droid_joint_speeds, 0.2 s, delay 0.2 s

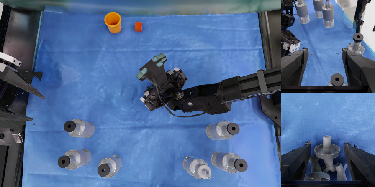R joints 5 25 22 -52 38 93, 53 -19 22, 48 32 -82, 66 -75 9, 42. L joints -9 -68 60 -23 28 27, -75 236 298, -32 -89 -33, -93 36 -6, 42. Camera -142 5 680, 24 4 -97, 1 -100 -4

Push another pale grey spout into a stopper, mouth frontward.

[-0.03, 0.01, -0.05, 0.03, 0.01, -0.07, 1.00, 0.00, 0.00, 0.00, 0.00, 0.00, 0.00, 0.38]
